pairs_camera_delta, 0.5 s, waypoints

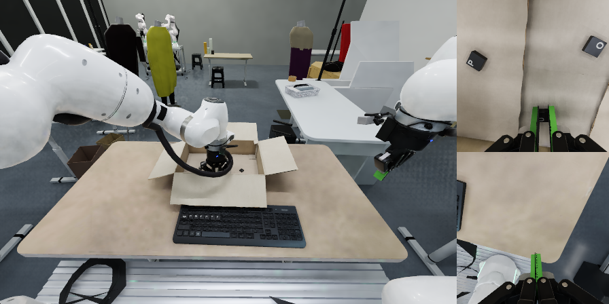R 446 67 514, -2 79 61, 94 -20 28, 0. L -50 108 765, -2 79 61, 99 -9 14, 14. Camera 574, 2 -79 -61

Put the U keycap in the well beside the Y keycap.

R: position x=+0 y=+0 z=+0 rotation rx=+0.0 ry=-0.1 rz=+0.0 grip=+1 | L: position x=+2 y=-36 z=-28 rotation rx=+0.1 ry=+0.9 rz=+0.6 grip=-14
